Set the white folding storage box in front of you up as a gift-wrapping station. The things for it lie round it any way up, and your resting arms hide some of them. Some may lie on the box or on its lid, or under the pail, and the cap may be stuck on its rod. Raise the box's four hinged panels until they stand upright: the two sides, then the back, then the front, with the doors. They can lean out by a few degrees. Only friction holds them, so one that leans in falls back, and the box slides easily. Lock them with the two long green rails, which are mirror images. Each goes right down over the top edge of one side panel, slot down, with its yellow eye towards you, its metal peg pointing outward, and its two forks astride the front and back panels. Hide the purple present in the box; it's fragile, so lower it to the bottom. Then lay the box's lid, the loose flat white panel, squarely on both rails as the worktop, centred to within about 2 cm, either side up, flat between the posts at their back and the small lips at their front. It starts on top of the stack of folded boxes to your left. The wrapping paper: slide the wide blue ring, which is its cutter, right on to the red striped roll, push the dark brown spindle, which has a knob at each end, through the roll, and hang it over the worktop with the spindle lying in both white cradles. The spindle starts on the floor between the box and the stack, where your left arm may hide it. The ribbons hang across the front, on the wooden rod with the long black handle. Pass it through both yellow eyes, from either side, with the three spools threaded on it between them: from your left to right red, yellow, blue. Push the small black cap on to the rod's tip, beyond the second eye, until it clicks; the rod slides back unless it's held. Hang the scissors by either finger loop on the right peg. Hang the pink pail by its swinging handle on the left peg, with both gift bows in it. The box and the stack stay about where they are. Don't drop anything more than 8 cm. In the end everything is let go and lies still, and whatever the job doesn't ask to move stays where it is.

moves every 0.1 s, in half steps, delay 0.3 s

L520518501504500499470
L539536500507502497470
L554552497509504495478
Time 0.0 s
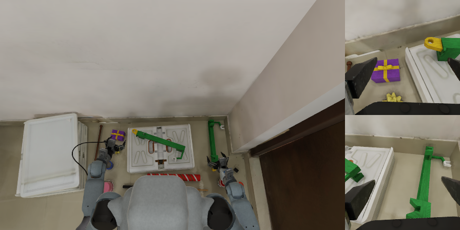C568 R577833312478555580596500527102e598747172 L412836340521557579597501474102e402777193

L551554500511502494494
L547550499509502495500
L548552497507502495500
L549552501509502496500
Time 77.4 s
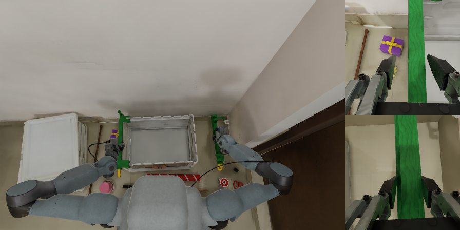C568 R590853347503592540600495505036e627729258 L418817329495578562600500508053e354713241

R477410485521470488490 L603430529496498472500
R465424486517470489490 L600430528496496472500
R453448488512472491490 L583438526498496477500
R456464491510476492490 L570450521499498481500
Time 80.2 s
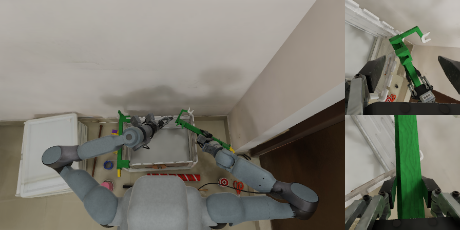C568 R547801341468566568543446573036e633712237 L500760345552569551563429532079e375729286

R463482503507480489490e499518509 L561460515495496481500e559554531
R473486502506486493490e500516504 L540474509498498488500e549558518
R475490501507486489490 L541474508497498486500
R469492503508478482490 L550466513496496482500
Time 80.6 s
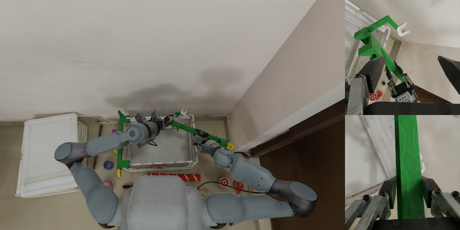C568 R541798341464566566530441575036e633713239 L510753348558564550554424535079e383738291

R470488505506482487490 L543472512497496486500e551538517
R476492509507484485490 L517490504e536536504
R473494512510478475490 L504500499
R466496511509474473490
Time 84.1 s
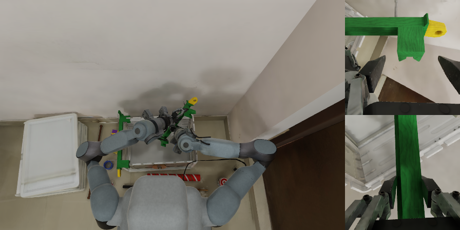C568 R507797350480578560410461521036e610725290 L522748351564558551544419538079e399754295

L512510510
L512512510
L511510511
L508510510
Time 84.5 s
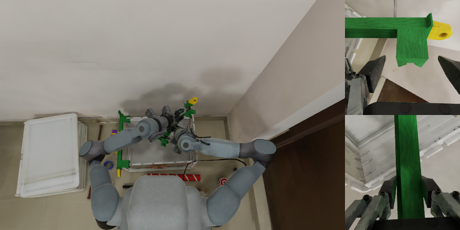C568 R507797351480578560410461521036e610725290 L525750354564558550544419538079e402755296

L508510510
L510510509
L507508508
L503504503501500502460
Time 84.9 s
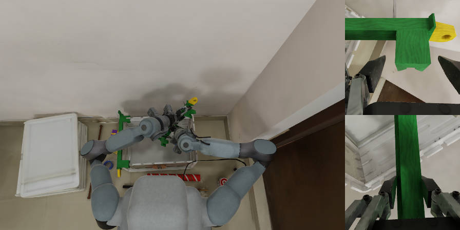C568 R507797351480578560410461521036e610725290 L527752356564558550544419539079e403755297

L501502502501500502460
L502500499500502500460
L501500502500500500460
L501500502500500500460
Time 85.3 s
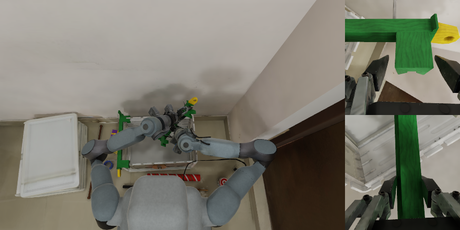C568 R507797351480578560410461521036e610725290 L528754357563559550544419539070e404755297

L500500500500500500460
L498500501500500500460
hold
hold
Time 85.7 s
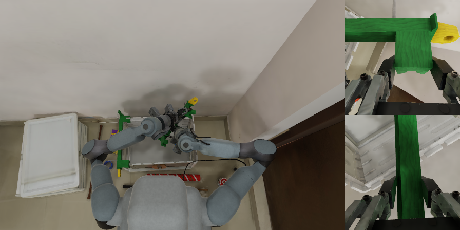C568 R507797351480577560410461521036e610725289 L528753357564559550545419538046e404755297

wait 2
R499500498500498500525
R500500500500498500525
R502500499499500498522
R501502497499502498507
hold
R501504497
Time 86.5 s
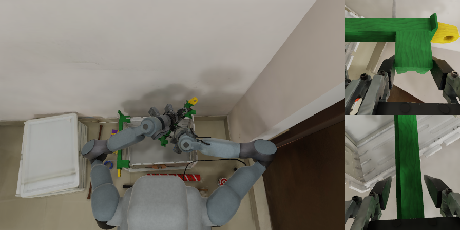C568 R506796351479577560410460520056e610725289 L528754357564559550545419538046e404755297

R501504497
R501504497
R507482478
R515458460
R509462467
R527478469495508510500
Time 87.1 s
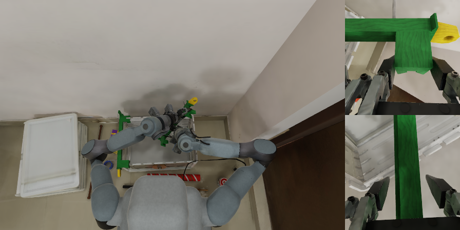C568 R507795350480577560410461520060e610724289 L528754357564559550545419538046e404755297

R550488464491516521500
R541494474494512513500
R539508479493514515500
R552518480490520523500
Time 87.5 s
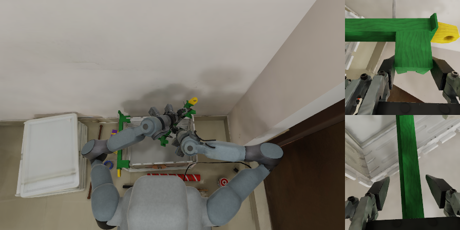C568 R511789344478577560413457524060e615721283 L528754357564559550545419538046e404755297

R571524479488526526500
R562522479489526528500e540496397
R557522476489526528500 L509496478510510505490
R552520478488526526500 L516492453519518512490
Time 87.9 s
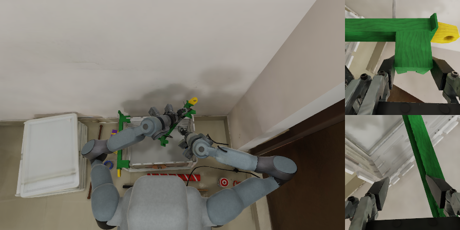C568 R521790341474577559424446537060e625720267 L528754357564559550545419538046e404755297

R547520478490526525500 L522488434525524514490
R543518479492526524500 L524486429526526514490
R539520474490526525500 L523488431526526514490
R533520475490526525500 L523488431526526514490
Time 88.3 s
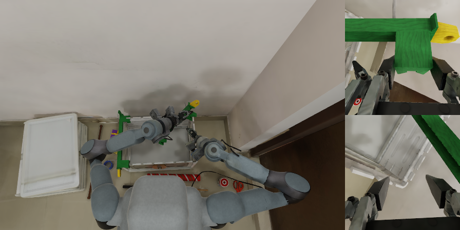C568 R532793338469575559445436553060e631717249 L530753351564558550552419527046e403754298

R533520475490528525500 L521488432525526514490
R533520475490528525500 L521488430525526514490
R533520475490526525500 L518492435526526514490
R532520473490526525500 L518498433524528512490
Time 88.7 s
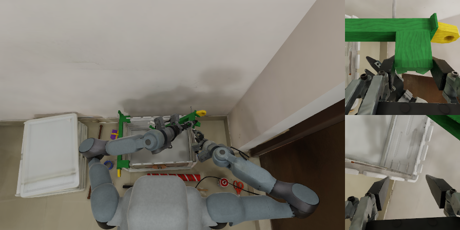C568 R539795335467572561466431563060e633713238 L534751340567556549562421505046e402751299

R533520475490526523500 L513508439522528513490
R533520475490526525500 L509514445524528512490
R534520477490528525500 L504524449521530511490
R536522476490528523500 L499532451519530512490
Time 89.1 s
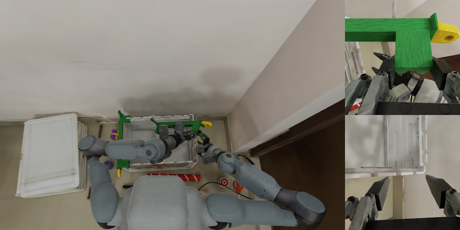C568 R546797330465568564496431572060e633707228 L538750325571554545568431476046e402747301

R534520477490526525500 L495538457519530512490
R533520475490526525500 L495542457519532510490
R536520476490528525500 L493546460517530511490
R533520475490526525500 L493550460517530511490e474506478
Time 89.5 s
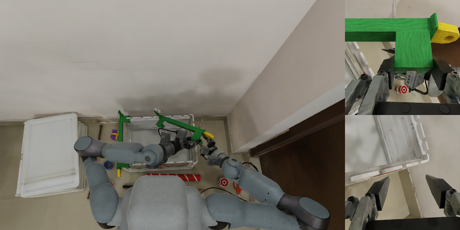C568 R552800327465565567523436574060e633702223 L539755316575554538566443452046e397745299

R535520474490526525500 L493550460517530511490e478502481
R536520476490528525500e497478499 L492556462518530513490
R536520476490528525500e496478501 L496560467518530513490
R533520475490526525500 L496566472518530513490
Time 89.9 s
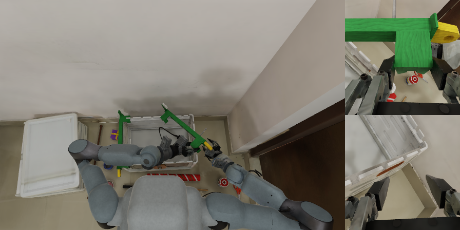C568 R558802323465562570548447570060e632698219 L538764308578555528556456430046e391744295

R532520477491524522500 L497572480516528513490e495472510
R532520477491524522500 L500576483513526512490e501464521
R523514483493516515500 L500554494512516508490
R523514483492516514500 L500554494510516509490
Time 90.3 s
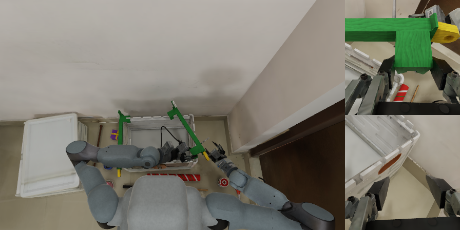C568 R565805319468559574570462561060e631695218 L537777301579559518542471414046e388743293

R523514481493520520500 L505562490512522510490e518474525
R521516481493516515500 L502558493510518509490e520466529
R523516483492516514500 L500554496512516508490
R520512484493518515500 L502554495514518508490
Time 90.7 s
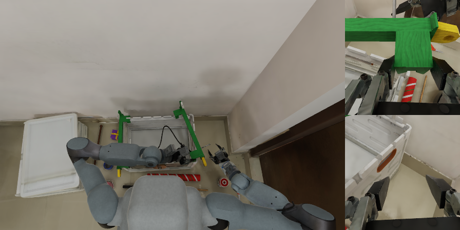C568 R569806316470558576582475552060e631693218 L538789298577563512530482406046e389739296

R517512483495514515500 L503552492509516507490
R512510487495510510500 L501536497506510504490e522472524
R514512486495510508500 L502526499506508504490e522466524
R510508488497508508500 L499524498506510504490
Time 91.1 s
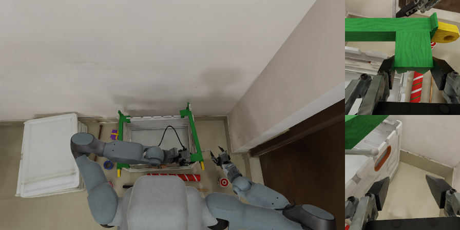C568 R573808314472557577590487542060e631693217 L538800296574566508518491402046e393735301

R510510488497508508500 L501522497505508502490
R509508490497506508500 L502518499503506503490
R505508490496504506500 L504514499503506503490e519480516
R507506491498506505500 L504514499505504502490e519476516
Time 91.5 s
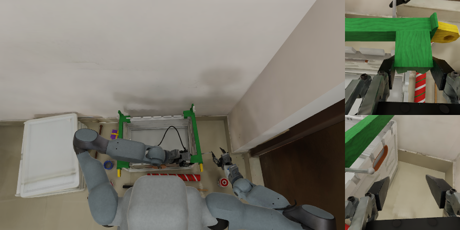C568 R576809313474557578593493536060e631692217 L538806296573568505511496401046e397731305

R507506491498506505500 L502514499504504500490
R507508491496506506500 L501514497503506501490
R503506492 L500508500
R502506493
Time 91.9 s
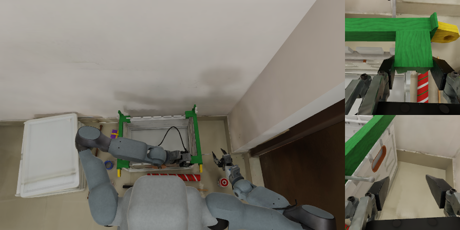C568 R577810312475557578594497533060e631692217 L538810295572570505508499400046e400728307

R500506496 Le507490506
R500504496 Le507490506
R500504494
R498504494
